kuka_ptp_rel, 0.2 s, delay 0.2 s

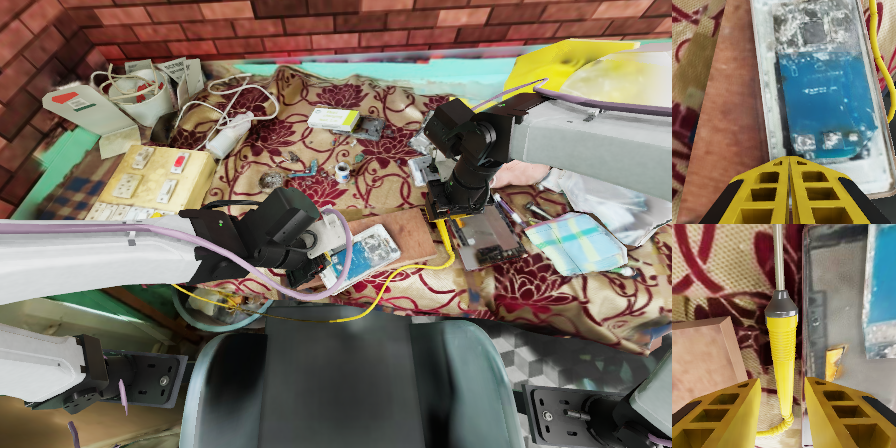R joints 33 121 93 -62 1 22, 336 -183 45, 0 -1 -100, 20 -98 1, 29. L joints -54 102 55 -11 5 8, 232 58 39, 24 -48 -84, -89 -46 0, 0. Camera 55 1 547, 44 7 -89, 7 -100 -4

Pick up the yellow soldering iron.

R: PTP_REL {A1 -0.03, A2 0.37, A3 -0.88, A4 1.20, A5 0.00, A6 -0.04}
R: GRIP(30.4)
L: PTP_REL {A1 0.13, A2 -0.03, A3 -0.04, A4 0.00, A5 0.07, A6 0.11}
